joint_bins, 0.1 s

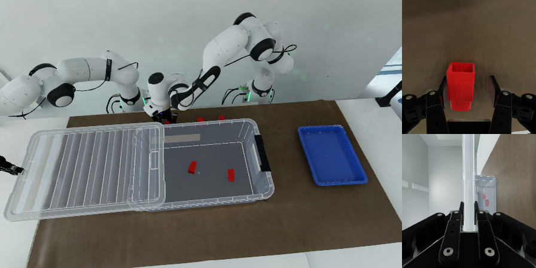R joints -51 61 -14 -53 84 52 -29, 551 -768 183, 34 94 0, -1 0 -100, 18. L joints -46 29 -29 -101 18 127 -69, 254 -192 20, 1 0 -100, -17 -99 0, 54. Camera 978 -64 1036, -53 5 -84, 9 100 0

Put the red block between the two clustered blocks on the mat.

128 128 128 128 128 128 128 2 129 125 127 129 126 125 129 158
